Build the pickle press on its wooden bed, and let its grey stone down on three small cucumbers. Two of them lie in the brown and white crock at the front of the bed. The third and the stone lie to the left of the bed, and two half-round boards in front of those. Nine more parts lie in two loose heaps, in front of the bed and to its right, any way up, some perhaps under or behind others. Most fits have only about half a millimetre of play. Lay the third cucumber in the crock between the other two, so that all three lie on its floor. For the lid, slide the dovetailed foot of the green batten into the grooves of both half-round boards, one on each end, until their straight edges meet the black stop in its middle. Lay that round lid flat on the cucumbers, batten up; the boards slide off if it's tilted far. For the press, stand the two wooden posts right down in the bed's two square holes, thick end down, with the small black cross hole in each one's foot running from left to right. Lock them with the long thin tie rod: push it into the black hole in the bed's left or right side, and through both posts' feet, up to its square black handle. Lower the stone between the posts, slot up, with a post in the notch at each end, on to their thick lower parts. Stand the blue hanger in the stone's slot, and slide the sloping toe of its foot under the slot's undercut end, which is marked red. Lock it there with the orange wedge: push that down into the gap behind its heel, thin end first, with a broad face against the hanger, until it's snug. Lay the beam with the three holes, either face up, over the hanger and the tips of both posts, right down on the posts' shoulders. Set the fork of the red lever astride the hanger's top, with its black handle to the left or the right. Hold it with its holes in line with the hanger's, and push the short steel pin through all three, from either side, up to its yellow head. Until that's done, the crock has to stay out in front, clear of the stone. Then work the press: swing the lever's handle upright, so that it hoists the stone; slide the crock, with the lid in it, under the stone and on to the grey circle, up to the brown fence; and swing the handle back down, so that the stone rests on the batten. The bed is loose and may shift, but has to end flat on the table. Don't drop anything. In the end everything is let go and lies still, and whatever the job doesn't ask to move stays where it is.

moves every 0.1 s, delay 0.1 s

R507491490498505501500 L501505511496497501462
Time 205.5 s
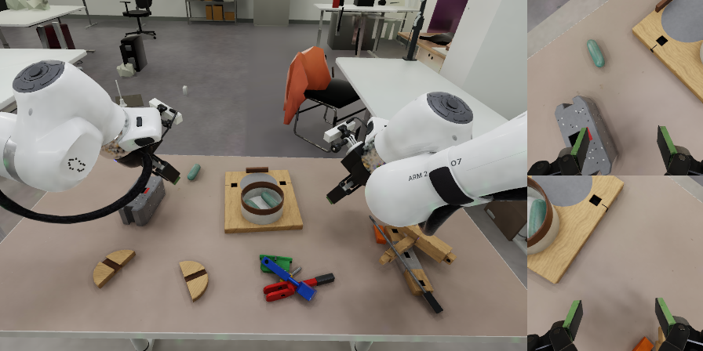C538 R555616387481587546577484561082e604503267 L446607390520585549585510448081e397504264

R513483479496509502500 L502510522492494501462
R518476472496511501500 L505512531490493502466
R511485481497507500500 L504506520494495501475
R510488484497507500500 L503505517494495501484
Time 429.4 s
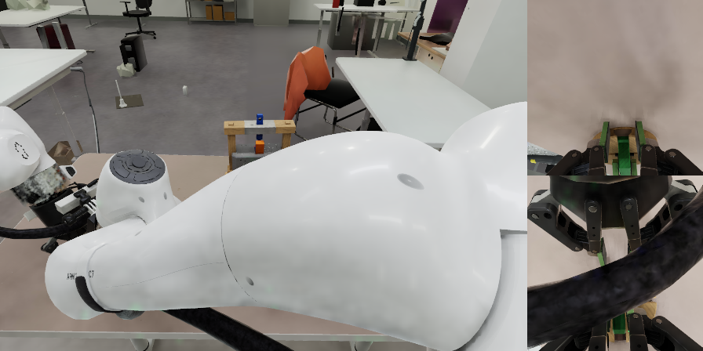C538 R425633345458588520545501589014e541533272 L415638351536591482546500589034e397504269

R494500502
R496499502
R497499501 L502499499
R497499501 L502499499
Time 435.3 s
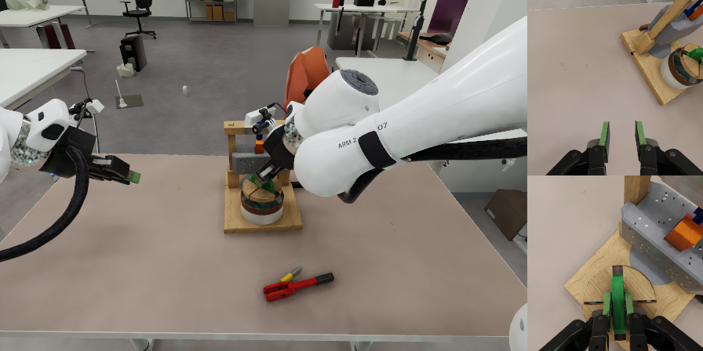C538 R505611390458585533564502577014e601507294 L435599377556569545582462457034e368514246

L508487511514513500500e476508514
L508487511515513499500e476509515
L507487512515512499500
L507487512514512499500
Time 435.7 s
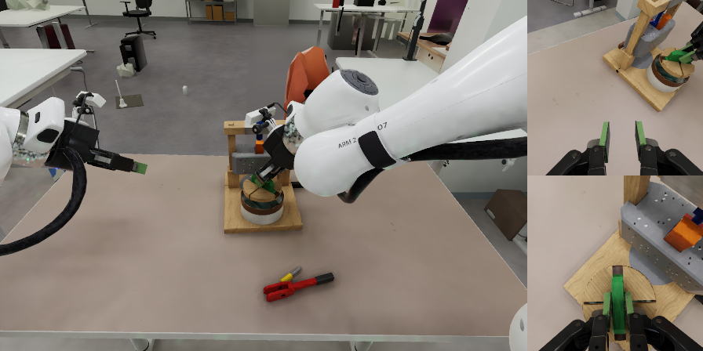C538 R504611390458585533564502577014e601507294 L439595381565560547572472437034e359517251

L508487512514513500500
L506488511513512500500
L504490509511509500500
L503492507509507500500
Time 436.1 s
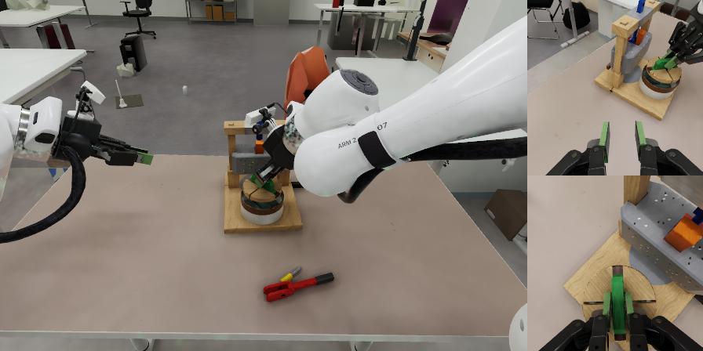C538 R504611390458585533564502577014e601507294 L443590385574550545558487419034e348523259

L501495505505504500500
L501496505504503500500
L502495505506504500500
L502493506507505500500
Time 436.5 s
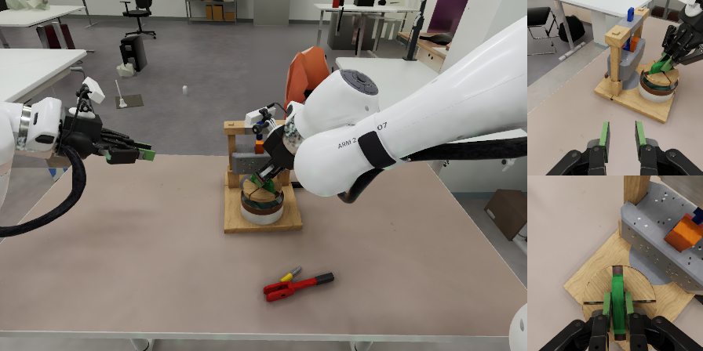C538 R504611390458585533564502577014e601507294 L444588386576548544553493415034e345525262

L501494506507505500500
L501494505506505500500
L501496503503503500500
L499498503
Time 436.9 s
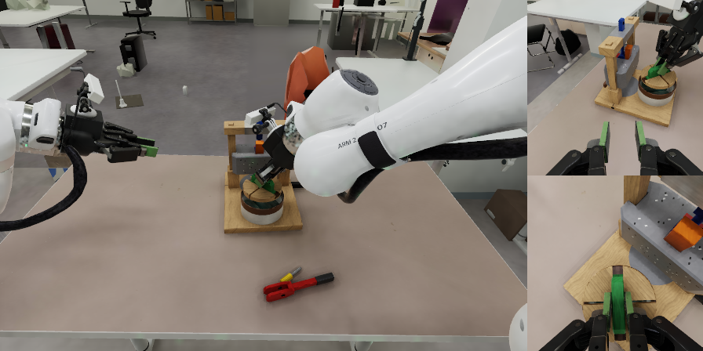C538 R504611390458585533564502577014e601507294 L445586388580544542546500411034e341528265

L498499502
L498499502
L498499502
L498499501
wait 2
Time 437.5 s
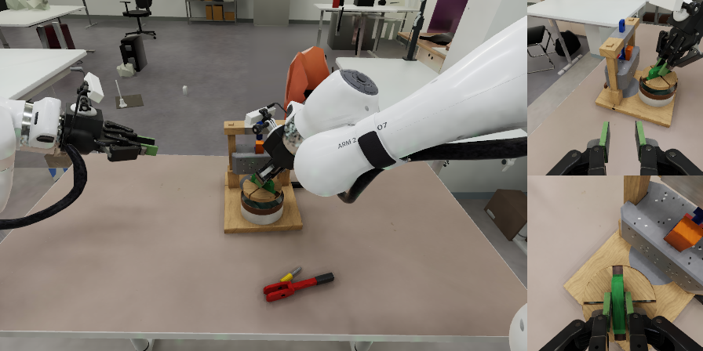C538 R504611390458585533564502577014e601507294 L445586388580544542546500411034e341528265

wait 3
R501501500
R501501500501500501490
R500504499
R500507499
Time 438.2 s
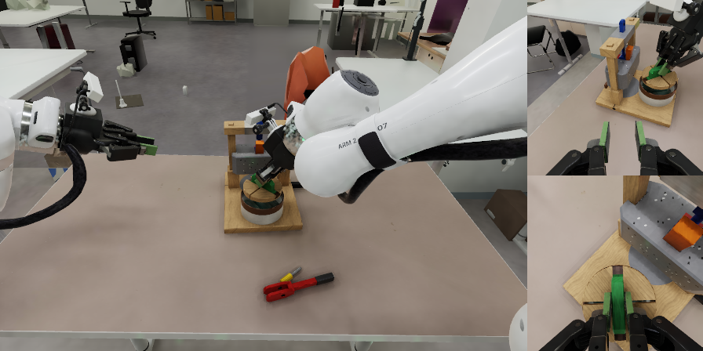C538 R505611390458584533564501577014e601507294 L445586388579544542547500411034e341528265

R500507500
R500506501
R500507500
R499507500
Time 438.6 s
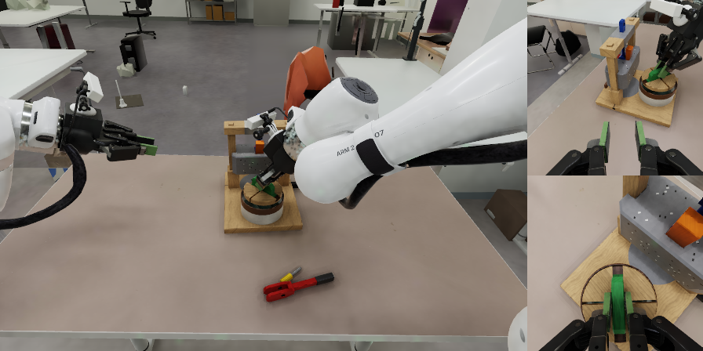C538 R505614390458584534564501577014e600507296 L445586388579544542547500411034e341528265

R499506500
R499507500
R499507500
R500507500
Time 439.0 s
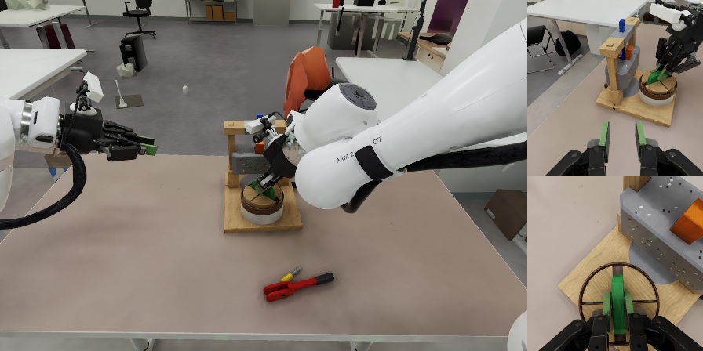C538 R505617390458584534564501577014e599508297 L445586388579544542547500411034e341528265

R500507500
R499507500
R499507500
R500507500
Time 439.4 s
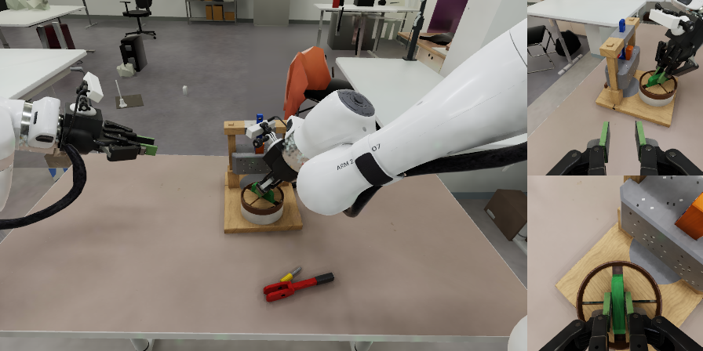C538 R505619390458584534564501577014e599508299 L445586388579544542547500411034e341528265

R500507500
R499505499
R499502500e505502506
Re505502505
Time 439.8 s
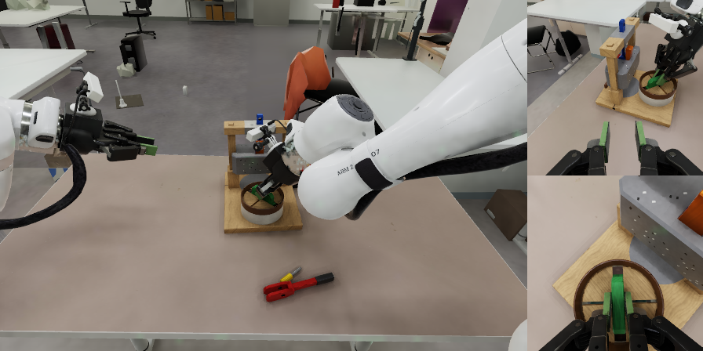C538 R505621390458584534564501577014e599509301 L445586388579544542547500411034e341528265

hold
hold
hold
hold
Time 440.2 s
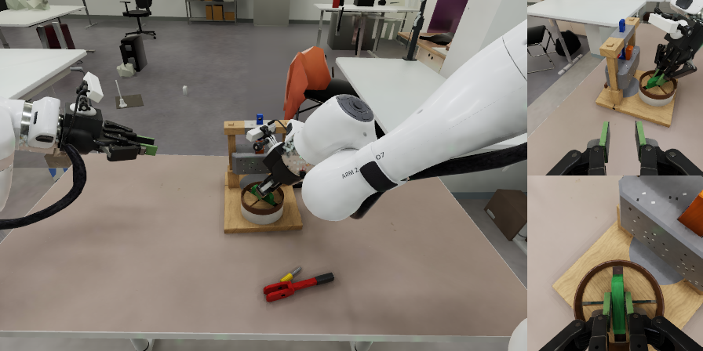C538 R505621390458584534564501577014e600509301 L445586388579544542547500411034e341528265

hold
hold
R500501499500499500514
R500500499500500500514
R500500499500500500514
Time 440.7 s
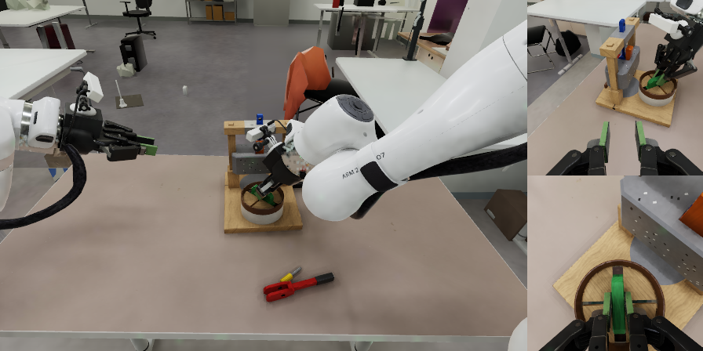C538 R505621390457584534564502577023e600509302 L445586388579544542547500411034e341528265

R500499500500500500505
hold
hold
hold
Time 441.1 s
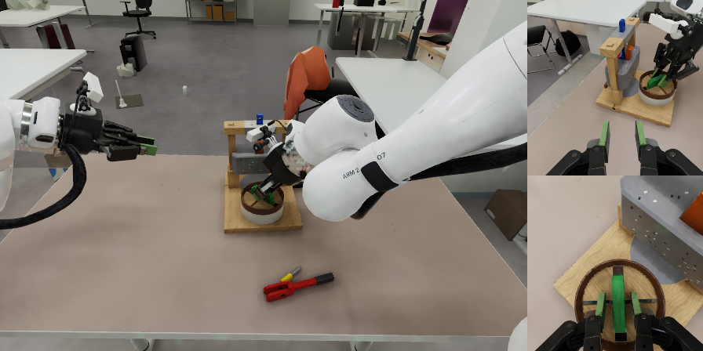C538 R505621390457584534564502577028e601509301 L445586388579544542547500411034e341528265

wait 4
R503490498
R507480497
R510476495
R506483494
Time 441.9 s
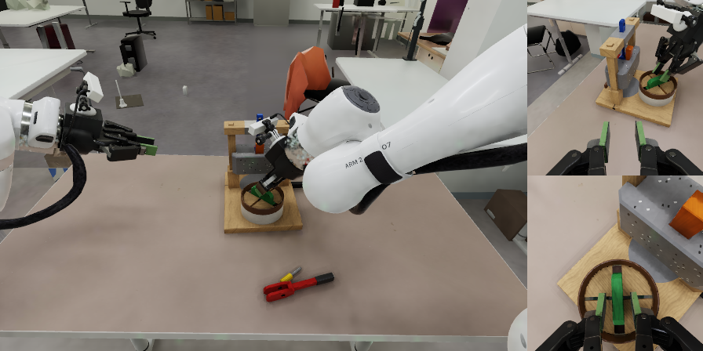C538 R506616389457584534564501577028e602508298 L445586388579544542547500411034e341528265

R505482494
R505485496
R503491498
hold
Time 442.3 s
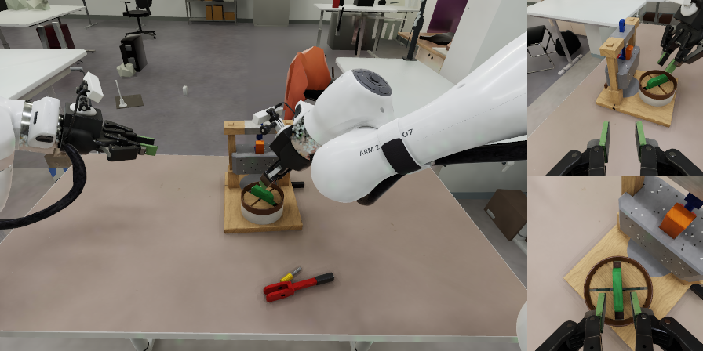C538 R508609388458584534564501577028e606506293 L445586388579544542547500411034e341528265

hold
hold
hold
hold
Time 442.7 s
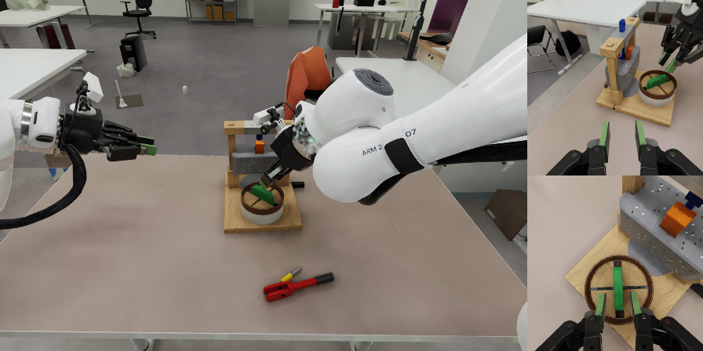C538 R508609387457584533564502577028e607506293 L445586388579544542547500411034e341528265

hold
hold
hold
R513495500502499503500 L513505494499501502500
R526489501504498506500 L525510488498501504500
